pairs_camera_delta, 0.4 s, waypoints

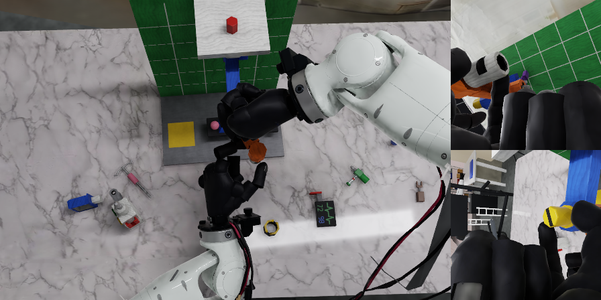R 16 -82 813, -30 -34 89, 86 -50 10, 27, tips -16 -138 197, -5 -168 191, -30 -137 94, -13 -136 82, 2 -128 80. L 57 11 891, 82 -54 -19, -49 -84 24, 33, tips -36 146 187, -25 178 183, -29 139 86, -18 136 76, 1 130 70. Camera 1124, 0 -29 -96

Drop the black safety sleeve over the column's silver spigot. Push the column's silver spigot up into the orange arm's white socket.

R: position x=+4 y=+3 z=-13 rotation rx=+0.4 ry=-0.1 rz=+0.3 grip=+5 thumb thumb_x=+1 thumb_y=+0 thumb_z=+0 | L: position x=-11 y=+8 z=+1 rotation rx=+0.1 ry=+0.1 rz=+0.1 grip=+4 thumb thumb_x=+1 thumb_y=+1 thumb_z=+0
